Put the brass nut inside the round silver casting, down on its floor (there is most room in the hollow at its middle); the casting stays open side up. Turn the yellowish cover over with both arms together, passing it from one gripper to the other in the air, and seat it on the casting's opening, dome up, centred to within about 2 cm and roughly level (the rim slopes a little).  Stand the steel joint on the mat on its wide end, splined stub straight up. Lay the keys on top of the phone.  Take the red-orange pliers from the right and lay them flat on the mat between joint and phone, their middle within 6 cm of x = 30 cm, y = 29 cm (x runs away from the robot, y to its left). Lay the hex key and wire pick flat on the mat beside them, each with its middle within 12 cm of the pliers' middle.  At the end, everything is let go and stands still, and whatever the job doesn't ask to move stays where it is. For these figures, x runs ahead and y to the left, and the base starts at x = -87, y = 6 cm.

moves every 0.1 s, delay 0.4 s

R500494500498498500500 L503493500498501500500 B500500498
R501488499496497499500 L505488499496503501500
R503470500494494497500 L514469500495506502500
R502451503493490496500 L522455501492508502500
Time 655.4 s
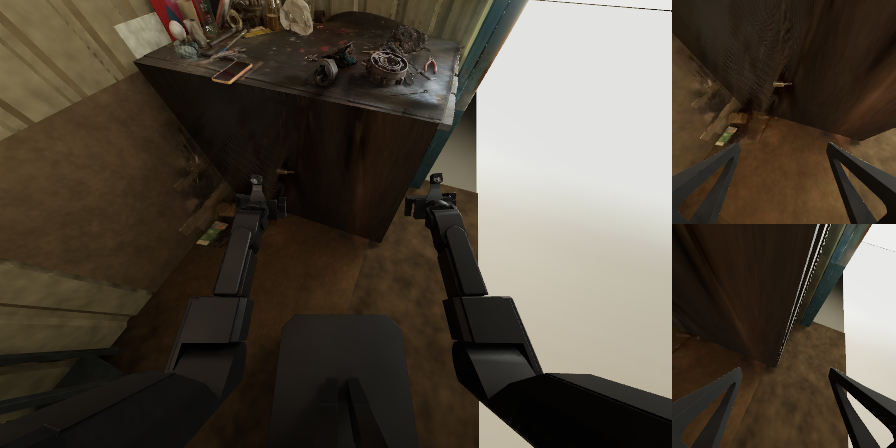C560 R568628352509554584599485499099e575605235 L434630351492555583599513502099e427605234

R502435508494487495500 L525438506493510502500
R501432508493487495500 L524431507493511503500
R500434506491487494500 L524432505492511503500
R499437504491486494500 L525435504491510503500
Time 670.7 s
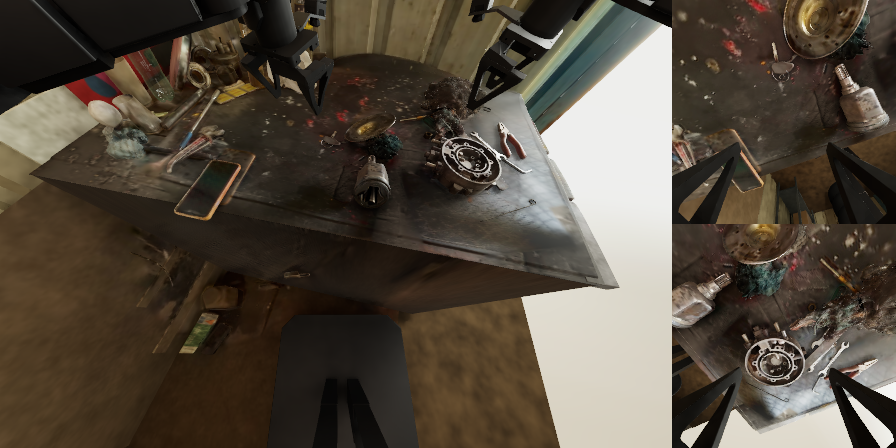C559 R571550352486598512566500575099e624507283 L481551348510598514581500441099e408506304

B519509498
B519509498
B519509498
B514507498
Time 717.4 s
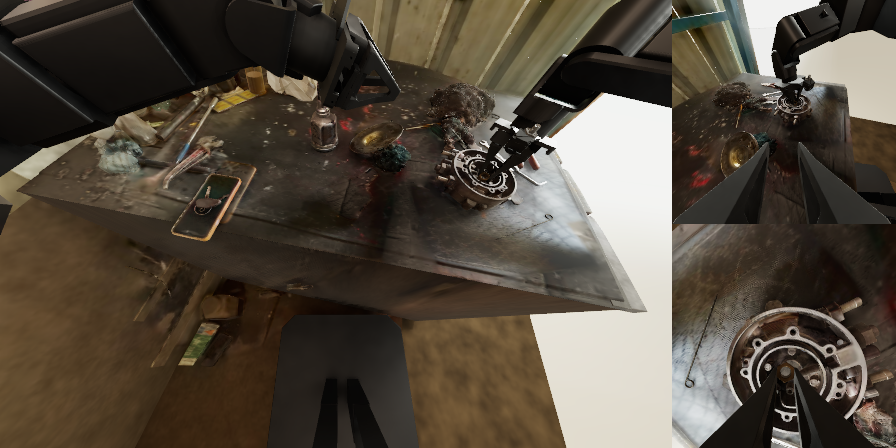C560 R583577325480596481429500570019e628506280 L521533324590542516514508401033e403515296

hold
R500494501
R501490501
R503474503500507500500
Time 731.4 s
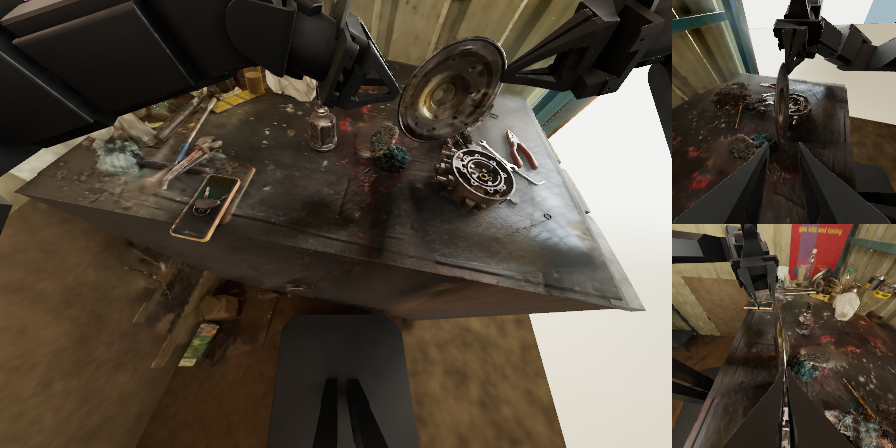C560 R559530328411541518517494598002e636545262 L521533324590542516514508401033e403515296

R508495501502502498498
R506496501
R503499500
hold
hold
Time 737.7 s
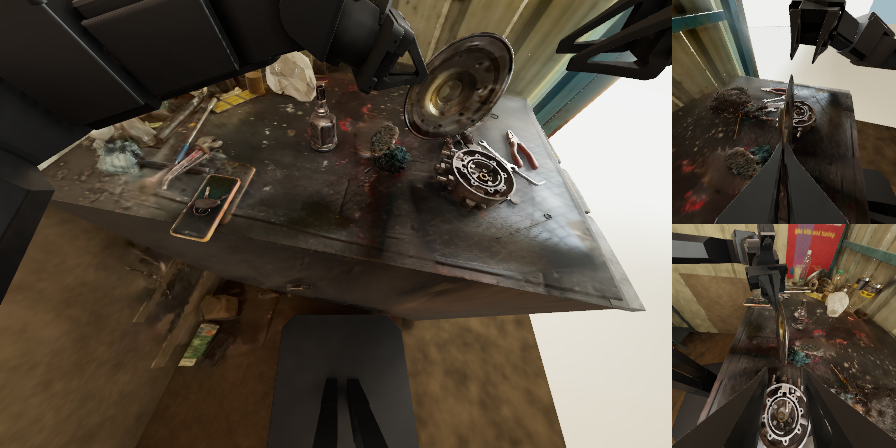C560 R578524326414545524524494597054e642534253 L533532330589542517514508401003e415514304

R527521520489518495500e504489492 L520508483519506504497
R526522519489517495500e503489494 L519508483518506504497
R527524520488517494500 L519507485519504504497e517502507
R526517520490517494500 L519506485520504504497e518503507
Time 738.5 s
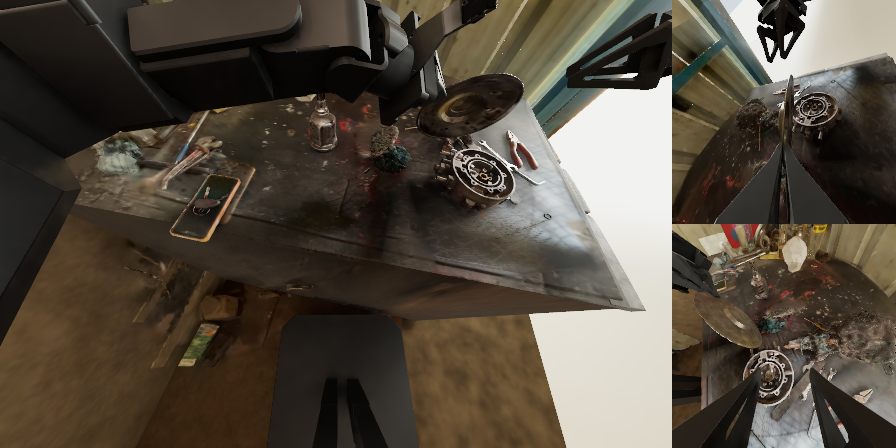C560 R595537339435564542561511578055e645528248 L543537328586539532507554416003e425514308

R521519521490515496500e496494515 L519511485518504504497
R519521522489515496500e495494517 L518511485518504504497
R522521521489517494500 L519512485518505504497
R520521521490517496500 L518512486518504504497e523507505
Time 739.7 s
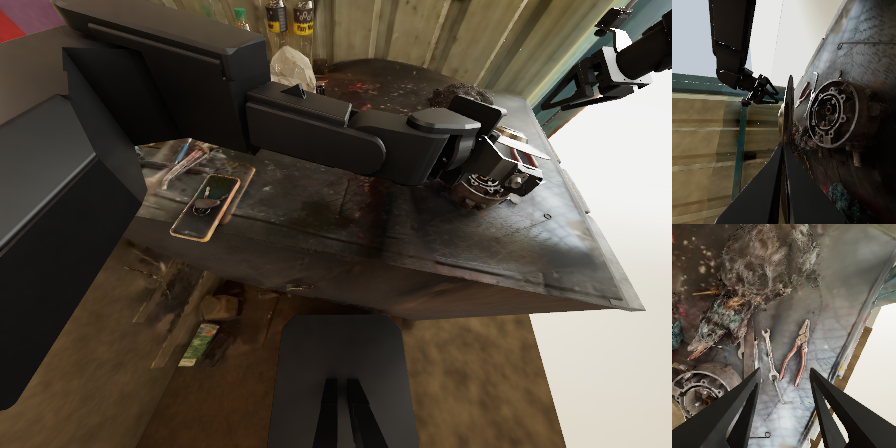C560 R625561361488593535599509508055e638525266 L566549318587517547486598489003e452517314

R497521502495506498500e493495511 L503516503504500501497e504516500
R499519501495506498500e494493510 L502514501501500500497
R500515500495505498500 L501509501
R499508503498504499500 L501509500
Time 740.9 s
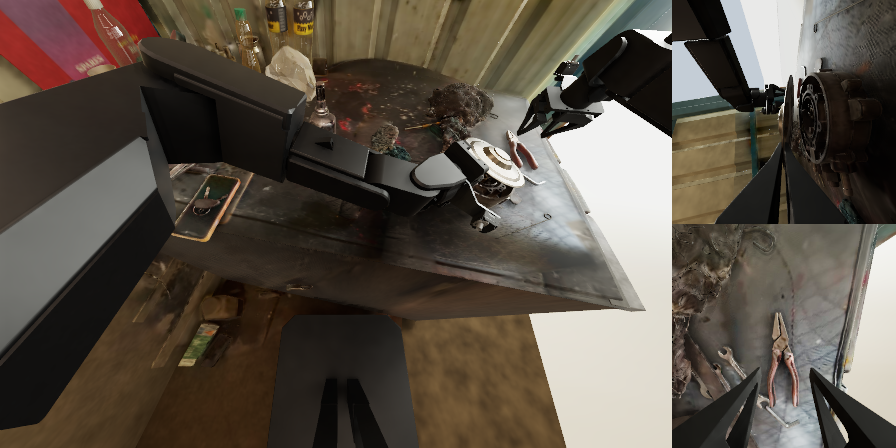C560 R627578362503598520599500484055e633523274 L569563319586513548482598505003e459525314

R499500502
R498500502
R497499502 L500501498
hold
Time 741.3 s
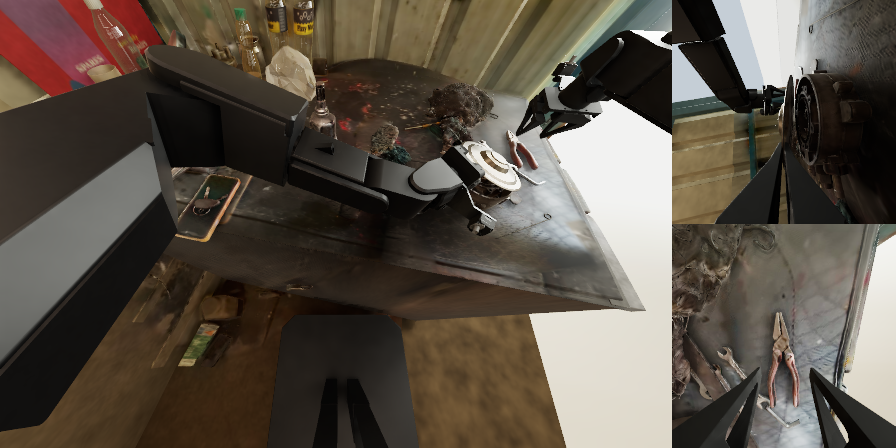C560 R627578362504598520599500483055e633522275 L570564319586513548482598505003e459526314

hold
hold
hold
L500500499501500500517
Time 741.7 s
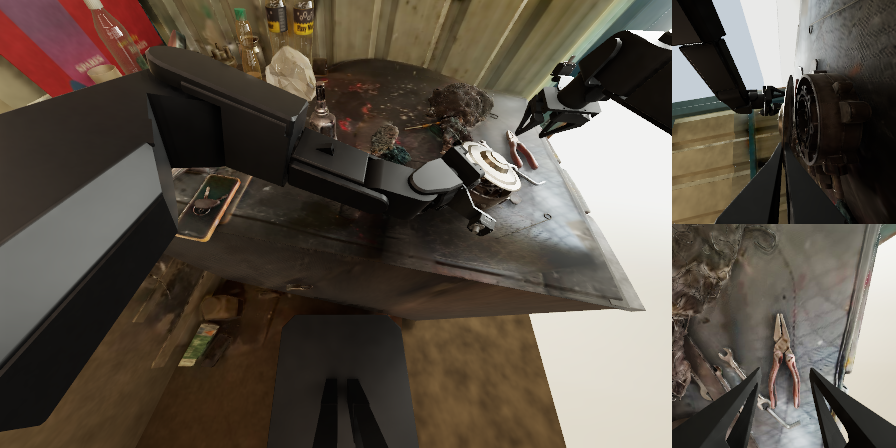C560 R627577363504598520599500483055e632522275 L570565319587513548482598505003e459526314

L500500499501500500517
L500501499500500501514
hold
hold
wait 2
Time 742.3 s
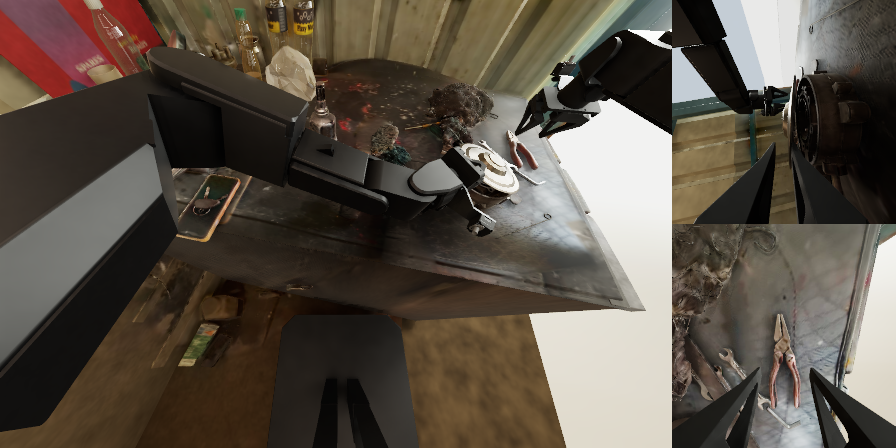C560 R627577363503598521599500483055e632522275 L570565319587512548483598506019e459527314

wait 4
R500503499 L499501499
R499505499 L498502498499500501500
R498511498499498500500 L494504497498500503500
R497516498499497500500 L491505495498501504500
R498519497 L488505494498501504500
R499523495498498500500e499501501 L486504496498500505500
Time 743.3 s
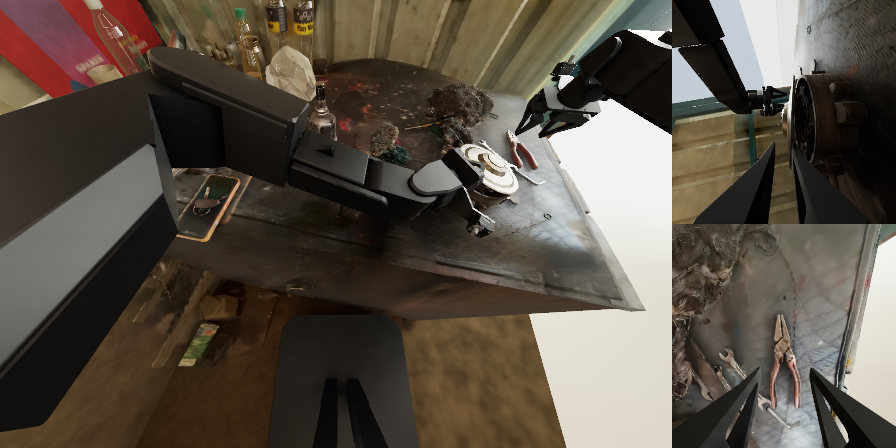C560 R627577363503598521599500483055e632522276 L569566319586515548481598504019e459527314

R500519496e499499501 L481501498498499506500
R504514496 L479499496497499506500
R503504500 L471492493496498504500
R501503499 L464489491494497503500
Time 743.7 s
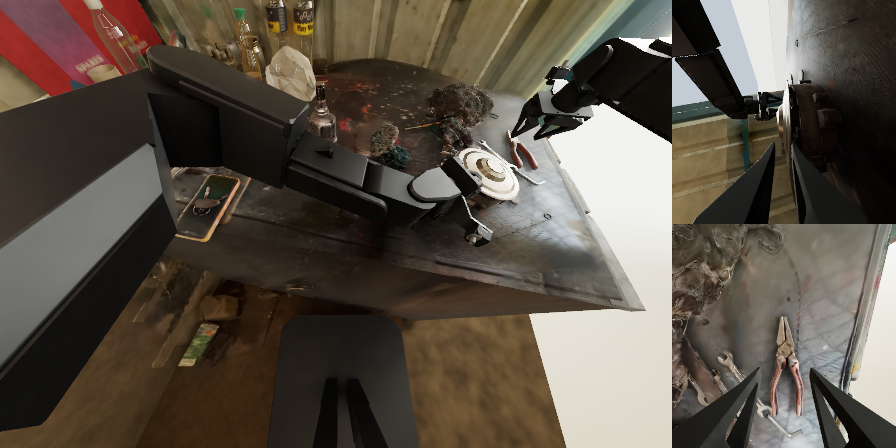C560 R625582364501598522599502486055e632523276 L567569315586522546475597501019e458525314

R500503499 L466487492494497502500e465493497
R501503499 L467485495494495498500e463502495
L466484496491492493500
L461489496488491493500
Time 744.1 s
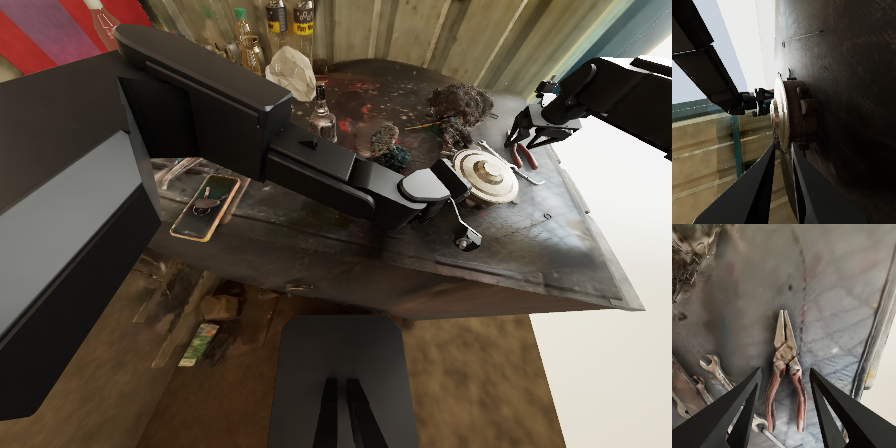C560 R626586362503598520599500486055e632523276 L558570311583532546467594492019e452522314

L460493495487490493500
Re500494501 L462489495489490492500
Re500493501 L461490495488491492500
R503500498 L461491495488491492500
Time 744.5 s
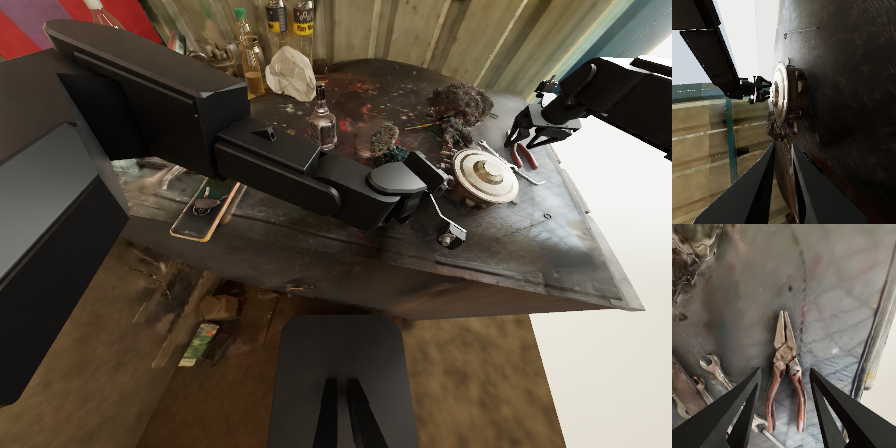C560 R626586362503598520599500486055e631523277 L543565310579535551474594477019e436522311

R502499500 L460490497489490493500
L461491495489490493500e457513477
L461489496489490492500e457512475
R501499500500501500460 L461491496488489492500
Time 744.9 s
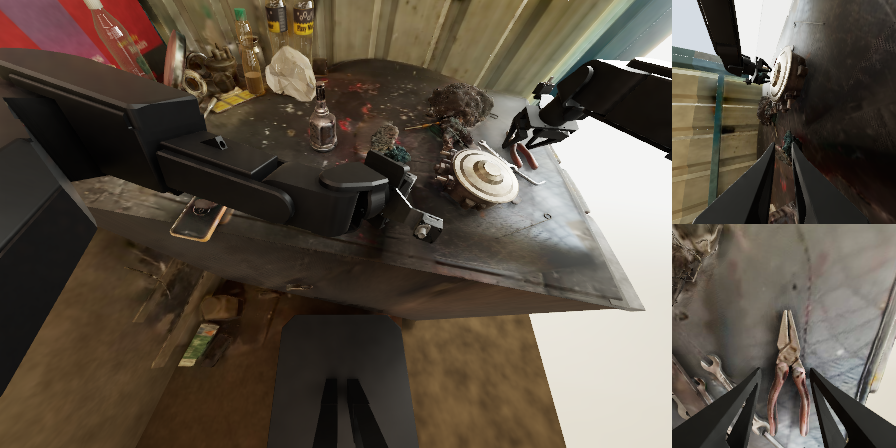C560 R625587363502598520599500487055e631522277 L530562309575536555485591461019e423525307

R501499500500500500460 L461489497490490493500
R500499500501500500460 L461488495490490493500
R499499500501500500462 L460490496490489493500
R498500500500499501462 L461490495489490493500
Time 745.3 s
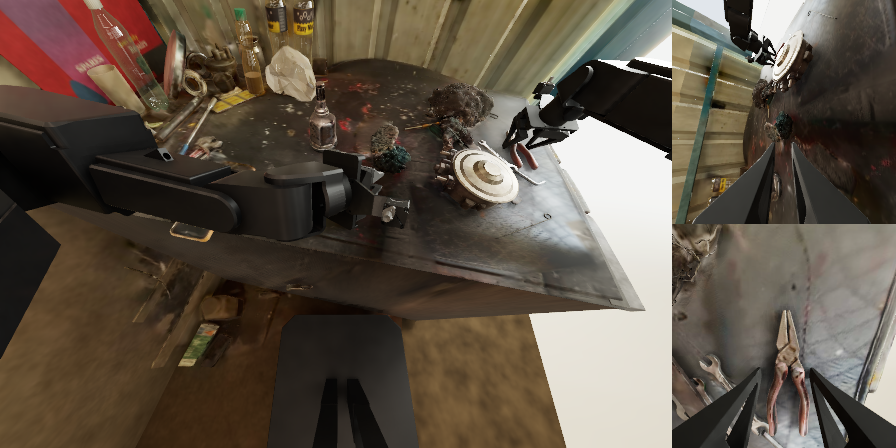C560 R626587362503598520599500487042e631522277 L516559307571539559500584445019e408528298

R499500500500499500462 L461490496489490493500e461498460
Re499494501 L460487498491489493500e462497456
Re499494502 L460489497490489493500
L460489497491490493500
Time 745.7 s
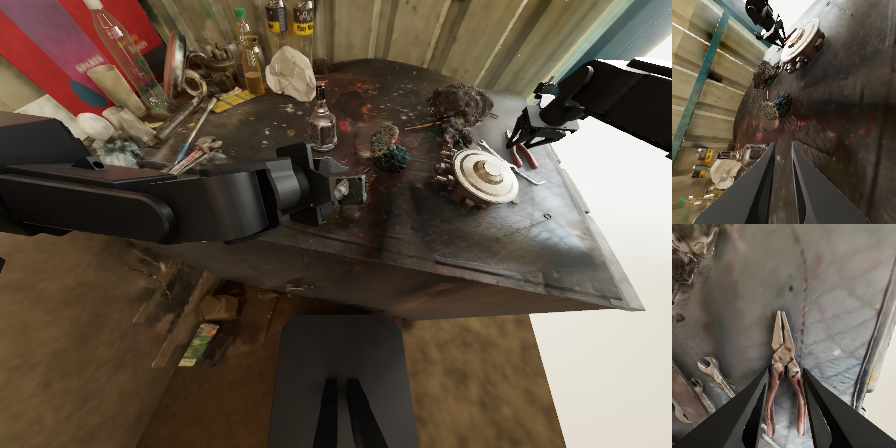C560 R626587363503598520599500487039e631521277 L502557305566543561515572432019e394527287

L460488498492489494500
L459487499492488494500
L461485498492489494500
L459484500493488494500
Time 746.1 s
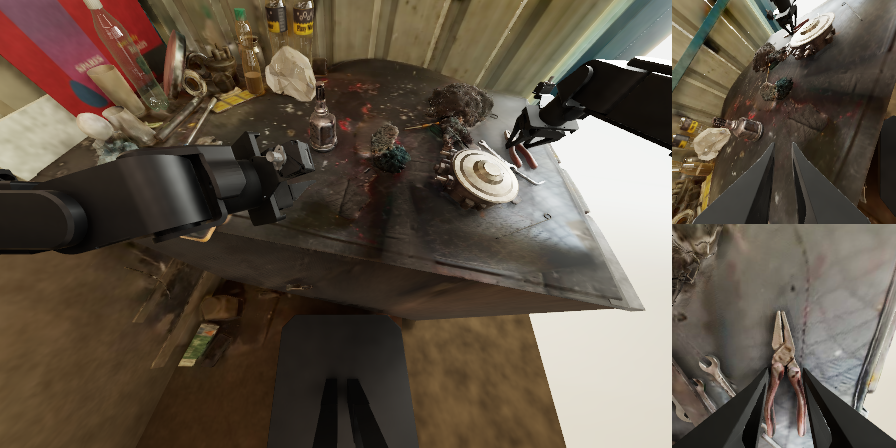C560 R626587363503598520599500487039e631520277 L488554303563548562531558424019e381523271

L459484501494489494500
L459486500493489495500
L456485504493487496500
L456485506493487495500
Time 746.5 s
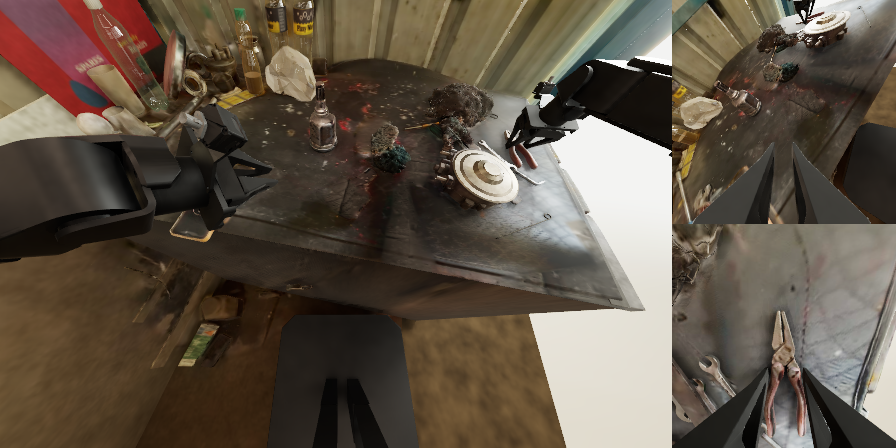C560 R626587363503598520599500487039e631520277 L473552302558553562547540421019e372516252

L455485507493486495500
L454486507493486496500
L459486507495488496500
L467489507497490497500
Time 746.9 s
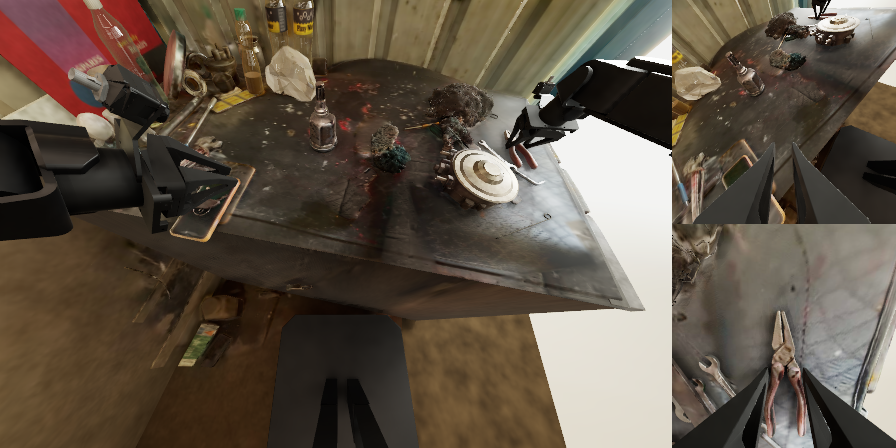C560 R626587363503598520599500487039e631520277 L461549298556558559558523422019e368510231

L472491506497491498500
Re499494501 L476491504497493498500
Re499494501 L477490505499493499500
L479491505499493499500
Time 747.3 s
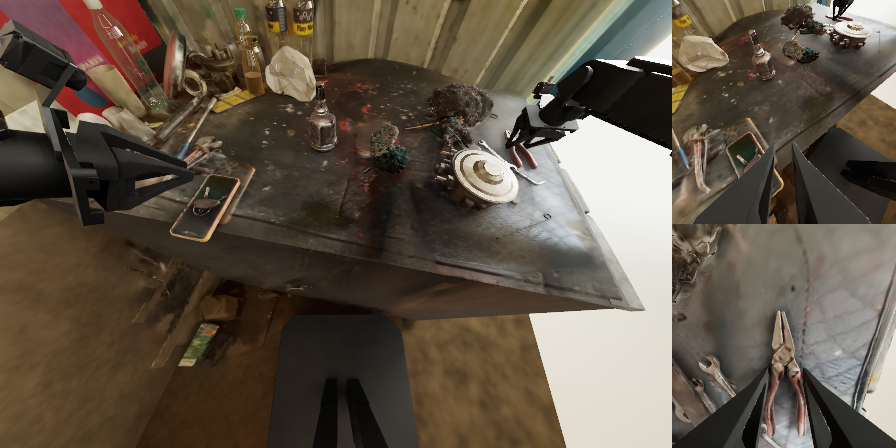C560 R626587363503598520599500487039e631520277 L448546298553562558569510428019e367506217

L483492504500495499500e503492487
R498500500 L484492504500495499500e503492488
R498501500 L483499502497495499500
R498500501 L485496503499496500500
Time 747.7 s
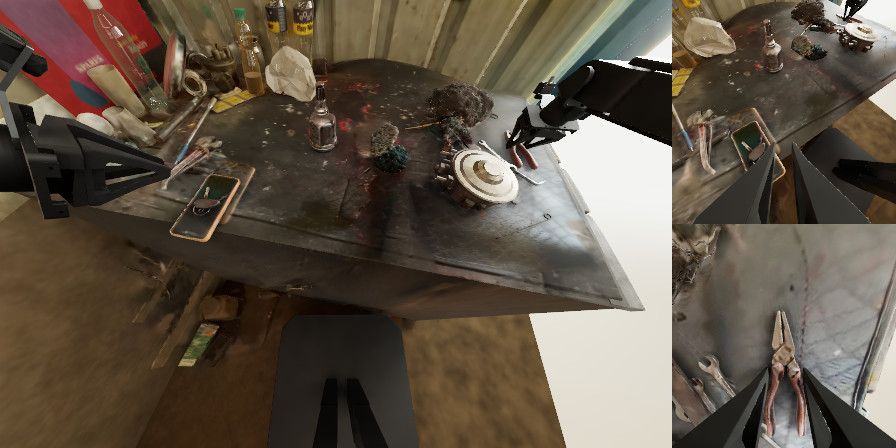C560 R626587363503598521599500487039e631519278 L442545298551564557573503432019e368505211

R498500500 L485495503500495500500
L486495503500496499500
L489496502500497500500
L490497504501497501500
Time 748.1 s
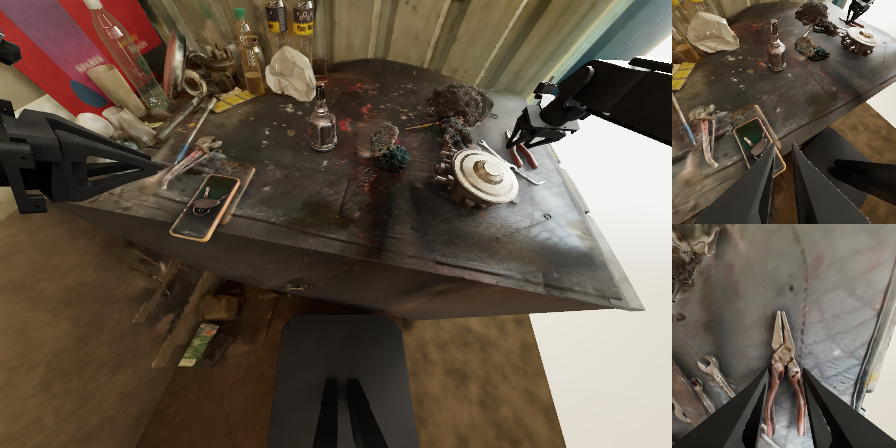C560 R626587363503598521599500487039e631519278 L439544298551565557575500433019e369504209

L493496503502497501500
L493496502502497501500
L494497501
L494497501
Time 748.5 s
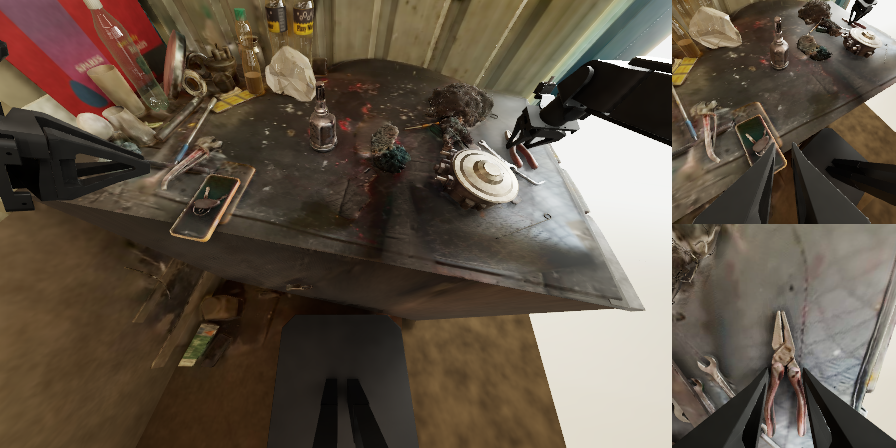C560 R626587363503598520599500487039e631519278 L438543298551565557575498434019e369503207

L495497501
L497498501
L498499501
hold
